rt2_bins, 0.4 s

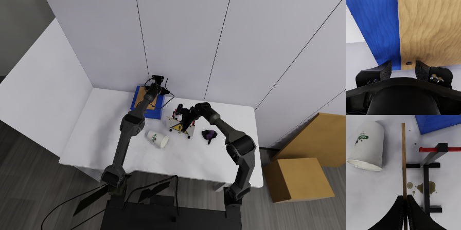R 346 -12 169, 13 39 -91, 95 -30 0, 4. L 611 168 117, 58 6 -81, 5 99 11, 42. Camera -171 22 1090, 52 2 -85, 8 -100 2

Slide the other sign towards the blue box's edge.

0 128 128 128 128 128 128 255 119 152 128 127 128 143 151
